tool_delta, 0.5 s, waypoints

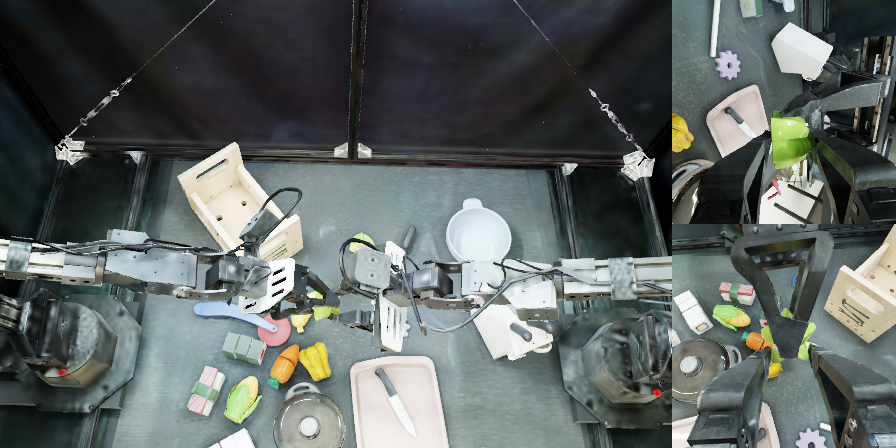R 3 811 274, -81 58 8, 10 1 100, 30. L -11 806 274, 82 57 5, 57 -82 -6, 27. Camera 1021, 0 89 45, 100 0 0

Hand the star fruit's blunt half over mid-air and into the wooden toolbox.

R500501500500500500470 L501503499499500500473
